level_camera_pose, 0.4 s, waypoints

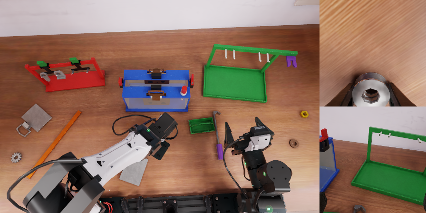R 258 630 181, -13 12 98, 98 -10 14, 91. L -20 783 137, 8 99 11, 84 0 -55, 34. Camera 797, 0 94 35, 100 0 0
R565658295487512598598490514091 L495696284508599511584500445034

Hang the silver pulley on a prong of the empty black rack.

R565657295487512598598490514091 L489686288509597521585503447000
